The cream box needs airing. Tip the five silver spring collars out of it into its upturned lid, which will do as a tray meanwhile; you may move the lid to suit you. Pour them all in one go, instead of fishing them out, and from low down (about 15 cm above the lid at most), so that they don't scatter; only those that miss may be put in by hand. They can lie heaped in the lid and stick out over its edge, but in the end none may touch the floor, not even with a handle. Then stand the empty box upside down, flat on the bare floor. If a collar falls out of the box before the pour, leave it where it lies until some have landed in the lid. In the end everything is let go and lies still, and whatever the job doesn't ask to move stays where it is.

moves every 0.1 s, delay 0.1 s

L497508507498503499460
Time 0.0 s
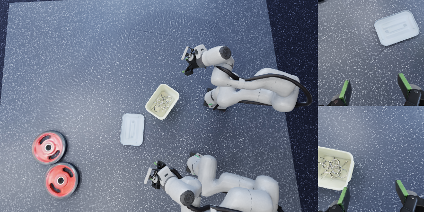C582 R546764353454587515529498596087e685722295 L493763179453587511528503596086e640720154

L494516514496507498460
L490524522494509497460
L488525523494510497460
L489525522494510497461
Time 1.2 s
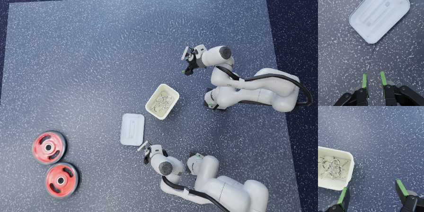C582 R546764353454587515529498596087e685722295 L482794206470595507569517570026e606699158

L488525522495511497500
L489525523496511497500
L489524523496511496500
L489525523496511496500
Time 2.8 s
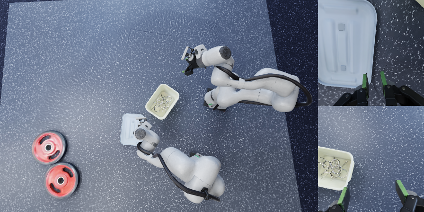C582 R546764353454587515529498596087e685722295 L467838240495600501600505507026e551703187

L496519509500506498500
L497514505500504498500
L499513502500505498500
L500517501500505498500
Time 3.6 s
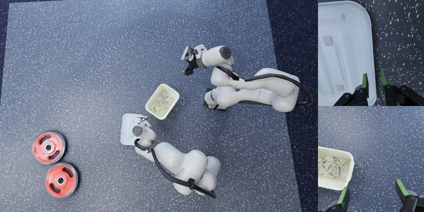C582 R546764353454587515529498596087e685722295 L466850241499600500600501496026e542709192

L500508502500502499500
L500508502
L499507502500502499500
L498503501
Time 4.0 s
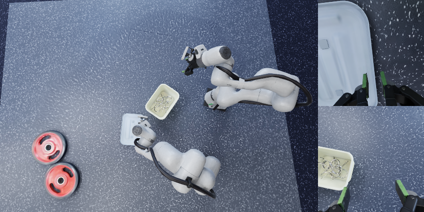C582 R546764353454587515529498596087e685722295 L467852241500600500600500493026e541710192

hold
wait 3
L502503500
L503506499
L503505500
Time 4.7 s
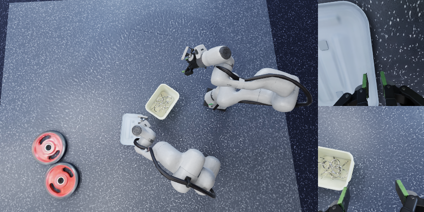C582 R546764353454587515529498596087e685722295 L467853241501600500600499493026e540711193

L501505500
L501506500
L501508500
L500507500
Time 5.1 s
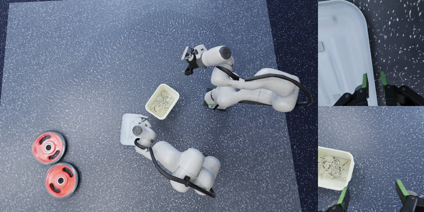C582 R546764353454587515529498596087e685722295 L467856241501600500600499493026e539712193

L500506500
L500506500
L500507500
L499507500
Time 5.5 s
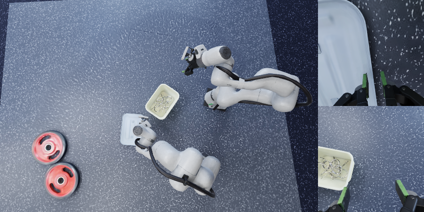C582 R546764353454587515529498596087e685722295 L468858241501600500600499493026e537713194

L499507500
L499506500
L499506500
L499506500
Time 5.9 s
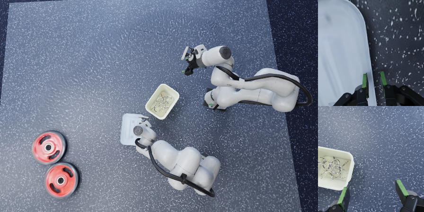C582 R546764353454587515529498596087e685722295 L468860242501600500600499493026e536714194

L499506500
L499506500
L498507500
L498507500
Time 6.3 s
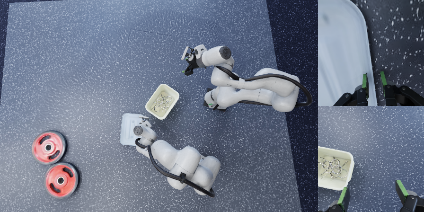C582 R546764353454587515529498596087e685722295 L468862241501600500600499493026e536714195

L500500500
hold
L500499500
hold
L500498500500500500490
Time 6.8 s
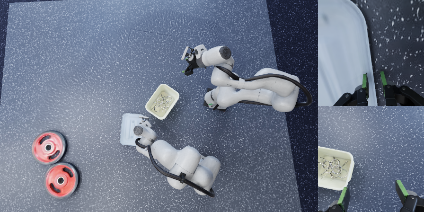C582 R546764353454587515529498596087e685722295 L468862242501600500600499493026e536714195

L501497500500500500490
L501498499500500500477
L502500499500500499485
L503501499500500499487
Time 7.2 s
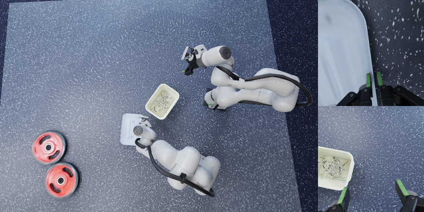C582 R546764353454587515529498596087e685722295 L467861242501600500600499493003e536714195

L502501500
L502501500
L502501500
hold
hold
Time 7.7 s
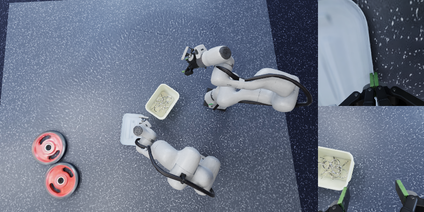C582 R546764353454587515529498596087e685722295 L468861241501600500600499493001e536714194

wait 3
L500495500
L500489500
L500478500
L498468500
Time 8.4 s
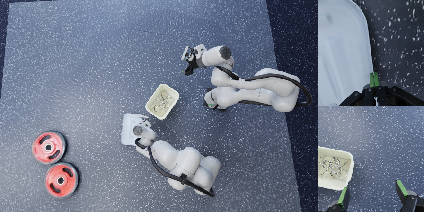C582 R546764353454587515529498596087e685722295 L468856242502600500600498493001e538712193

L498477499
L498491499
L497502499
L496500501
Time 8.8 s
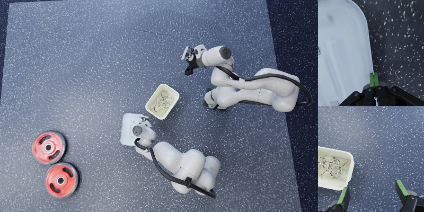C582 R546764353454587515529498596087e685722295 L468853241502600500600498493001e541710192

L497496500
L499497500
hold
hold
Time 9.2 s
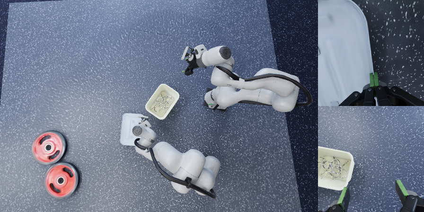C582 R546764353454587515529498596087e685722295 L468852242501600500600499493001e540710192

hold
L492500502500496501499
L483500505500492501499
L471500510499487500499
L466501512499484500499
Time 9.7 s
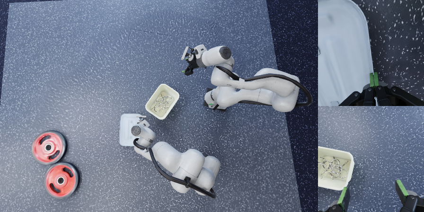C582 R546764353454587515529498596087e685722295 L460852244501600500600499507001e538712193

L476500510499489500499
L479501511500488500499
L476500514500483500499
L468500520500481500499
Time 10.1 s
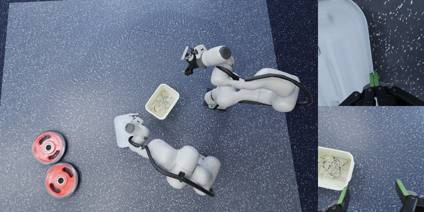C582 R546764353454587515529498596087e685722295 L450852249500600500596500529001e533718198

L473501521499481499499
L480500523499481500499
L483499524499481500499
L492500529500482500499
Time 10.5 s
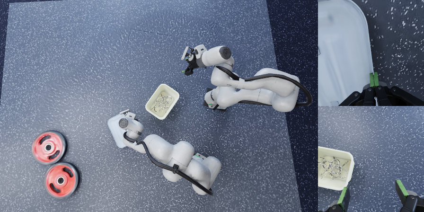C582 R546764353454587515529498596087e685722295 L443852257500600500586500551001e529724203

L497501531500481500499
L505501533500482501499
L510500534499483501499
L509500524499489500499
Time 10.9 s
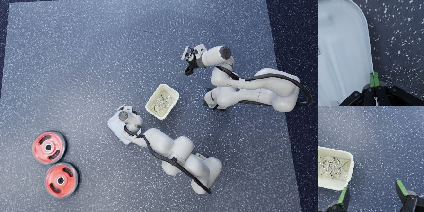C582 R546764353454587515529498596087e685722295 L445852271500600500568501573001e530729210

L508502521499490500499
L507504520500488500499
L509505523500489500499
L507503517500493500499
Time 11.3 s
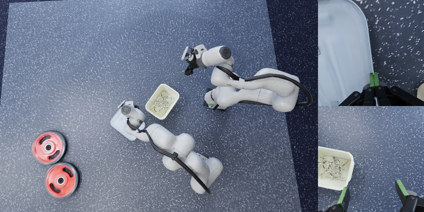C582 R546764353454587515529498596087e685722295 L449853279500600500557500582001e531731214

L501506507500497500499
L499510502500498500499
L500513503
L500511505
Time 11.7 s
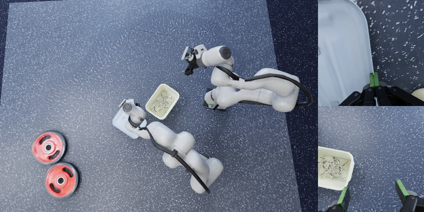C582 R546764353454587515529498596087e685722295 L449857280500600499555501584001e531734216

L500507504
L500507503500499500499
L500508503
L500508504500498501499
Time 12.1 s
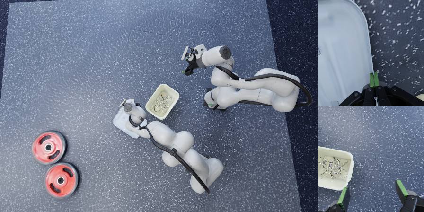C582 R546764353454587515529498596087e685722295 L449860281500600499554501584001e531735217

L500505504
L501503502
hold
hold
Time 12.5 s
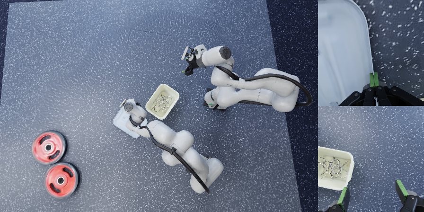C582 R546764353454587515529498596087e685722296 L449860282499600499553501585001e531736217

hold
R497505500499496498500 L500500500500500500531
R495510500498493497500 L500500500500500500531
R489517500496487495500 L500499500500500500529
R486519500496484494500 L500499501500500500519
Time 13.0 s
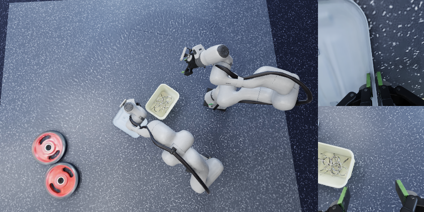C582 R544770352457590507515500599087e681717302 L449860282499600499553501585027e531736217

R485521500494482493500 L500492501500500500510
R485520501494482494500 L500485500
R487519501494483496500 L502472497501501499500
R488520500494483497500 L504466494502502500500
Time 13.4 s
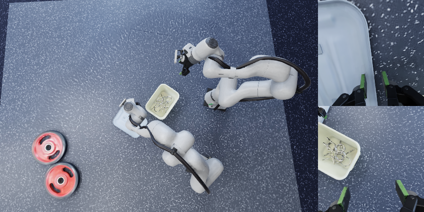C582 R539778353465593492493506600087e674709312 L449855282499600500553501585033e532733216

R492512500496489498500 L504475494
R491511501496490498500 L507480489504503500540
R491513500496487498500 L509480485507505501540
R491515500495488498500 L508478484507504501540
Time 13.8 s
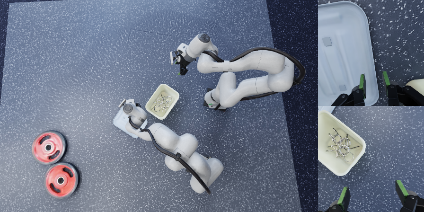C582 R535785352471593479474513596087e665704322 L451843277498600507557496582049e536723209

R489513501495489499500 L511477481507504501540
R490513499494487500500 L513481483508506501534
R492514500494489499500 L512482482508505502525
R489514502494489500500 L512478478508505502516
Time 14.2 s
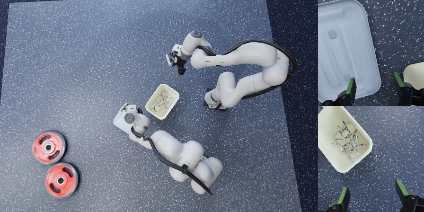C582 R531791352476592468458520589087e654701329 L455834269496598517563489577084e542713199

R489513499494487500500 L512478481509506503507
R492513501494489500500 L511482482509505502500
R490514502494489501500 L511480480508505502500
R489514499493487502500 L512478482509506503500
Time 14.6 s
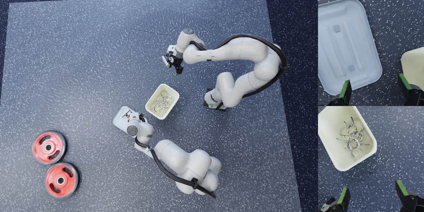C582 R528796352481589459446526580087e644698332 L458827262495596527568483571087e548705190

R491514501494489501500 L511480483508505503500
R489514501494489501500 L513480479508505503500
R489514499492488503500 L512479482508506503500
R491513502493490502500 L511480483508505503500
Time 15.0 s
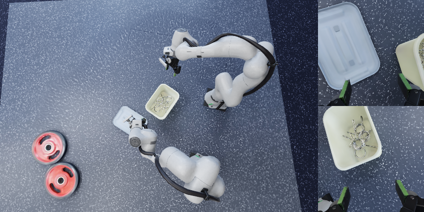C582 R524803352488583446431532565087e625697331 L463817253493591540574478563087e558699182

R489514502494489503500 L513479481508505504500
R488514499492487504500 L514479482509506505500
R491514503493490503500 L512482483508505504500
R488516501493489503500 L516485484509506504500
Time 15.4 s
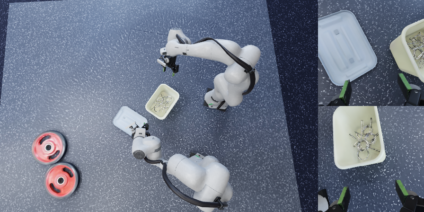C582 R520810352494578437420534550087e601701324 L468810246490586551580476555087e569696176

R487516498489487506500 L519488487510507505500
R487520503486486507500 L526493487512507507500
R485523503488486506500 L529496489512507507500
R483519499488487507500 L530507498513507508500
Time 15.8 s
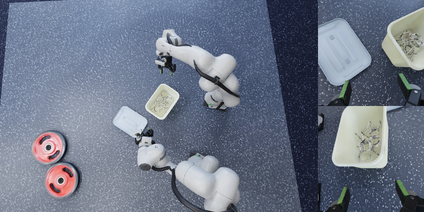C582 R516818352500567426411534530087e579711321 L477807241489577563586476545087e576694171

R485518500487488508500 L531514502513507508500
R492511502492493505500 L519510503507503505500
R492511500493494504500 L517510505506503504500
R491509494492492507500 L519512509507504506500
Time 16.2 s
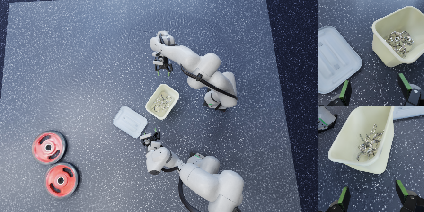C582 R512824351506556417405527512087e566723329 L487812243488566574591478535087e580694169

R492515496491492506500 L524518507508503506500
R494520498491493506500 L522519506507503506500
R493515492490493507500 L522516510509504507500
R494513493491494506500 L521518508508503505500
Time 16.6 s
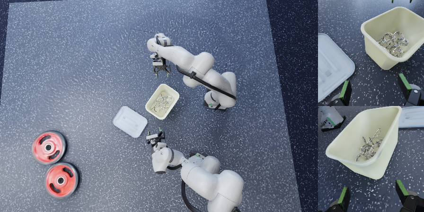C582 R510830349509546412402520500087e561731333 L496819245487558581594482528087e578694170

R496519491490494506500 L520518508507502506500
R497520487489493508500 L520517511508503507500
R497518486491494506500 L520519510507503506500
R500520484492495506500e497515515 L514519512507502506500
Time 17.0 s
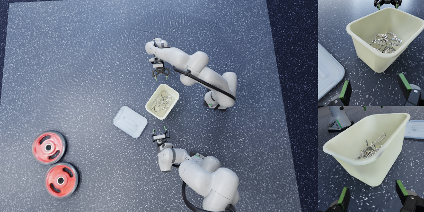C582 R509839344514535407401511489087e558739339 L506828249486548587596487523087e571695174

R501518479490496508500e500512515 L508517515508502506500
R503521478490496507500 L511521516508502506500
R503515488495498504500 L506523518506503504500
R499503497 L500511513504501504500
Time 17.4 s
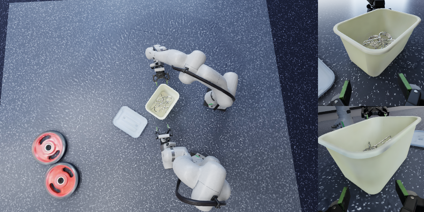C582 R511847336516525405401501484087e557744343 L509835254485538591598492519087e560698181

R497494501e507492509 L499512514504501505500e509517570
R500497501e508494513 L502512514506501507500e521524586
L501512513505501507500e520526583
L493512515505501509500e520531584
